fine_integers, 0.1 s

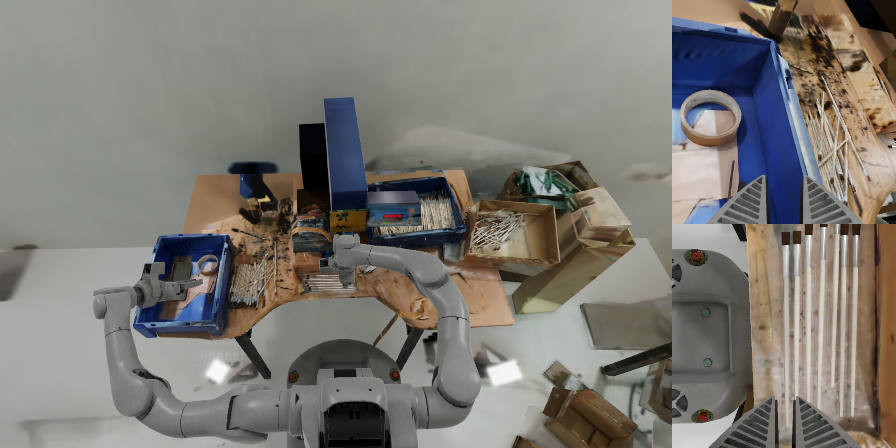R 522 -7 56, 4 -1 -100, 100 -1 4, 11. L 488 544 179, 53 -43 -73, -22 -90 38, 25. Camera -131 34 1445, 56 -1 -83, -2 -100 0
52236,-690,5553,22064,21851,359,1142,48785,54368,17915,25727,-1324,8149,2496

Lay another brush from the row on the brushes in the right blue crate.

52022,1531,4809,22078,22028,179,1086,48783,54371,17908,25722,-1326,8147,2594
